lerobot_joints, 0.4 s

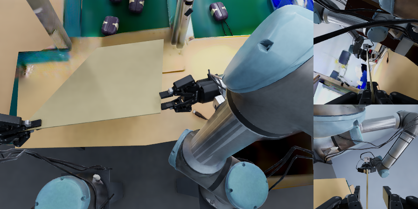R joints 52 -81 135 -52 -49 -68, 257 -40 185, -20 98 3, 40 5 92, 44. L joints 137 -76 125 -53 -145 64, 207 327 181, 20 -98 -4, -39 -4 -92, 4. Camera 22 25 822, 33 -7 -94, -7 -100 4
{"right_j1.pos": 52.4, "right_j2.pos": -81.2, "right_j3.pos": 135.3, "right_j4.pos": -51.8, "right_j5.pos": -49.3, "right_j6.pos": -67.6, "right_grip.pos": 50, "left_j1.pos": 136.8, "left_j2.pos": -76.2, "left_j3.pos": 125.1, "left_j4.pos": -52.5, "left_j5.pos": -144.9, "left_j6.pos": 63.9, "left_grip.pos": 4}

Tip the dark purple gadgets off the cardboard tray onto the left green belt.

{"right_j1.pos": 41.4, "right_j2.pos": -76.6, "right_j3.pos": 134.7, "right_j4.pos": -56.1, "right_j5.pos": -60.0, "right_j6.pos": -70.8, "right_grip.pos": 80, "left_j1.pos": 145.0, "left_j2.pos": -58.2, "left_j3.pos": 127.9, "left_j4.pos": -70.3, "left_j5.pos": -133.5, "left_j6.pos": 82.8, "left_grip.pos": 0}
